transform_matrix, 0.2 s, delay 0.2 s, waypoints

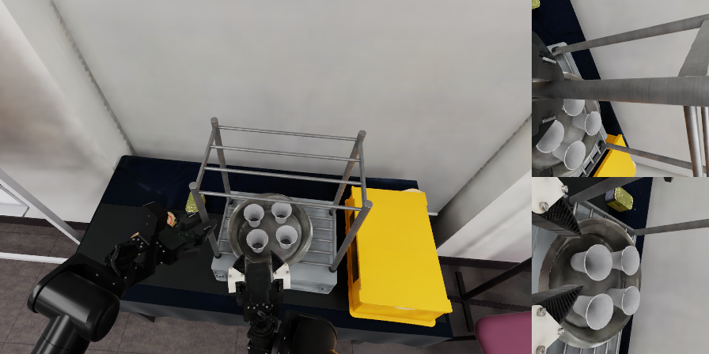R 459 61 223, 78 14 -61, 18 -98 1, 69. L 493 192 349, 74 -47 -47, -54 -84 0, 18. Camera 152 3 1051, 57 7 -82, 12 -99 0
right matrix: 0.597 0.181 0.781 0.459 0.114 -0.983 0.141 0.061 0.794 0.005 -0.608 0.223; gripper: 0.069
left matrix: 0.400 -0.535 0.744 0.493 -0.252 -0.845 -0.472 0.192 0.881 0.001 -0.473 0.349; gripper: 0.018

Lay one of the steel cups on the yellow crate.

right matrix: 0.596 0.179 0.783 0.480 0.111 -0.984 0.141 0.065 0.795 0.003 -0.606 0.210; gripper: 0.066
left matrix: 0.399 -0.531 0.748 0.492 -0.248 -0.848 -0.469 0.192 0.883 0.002 -0.470 0.349; gripper: 0.000
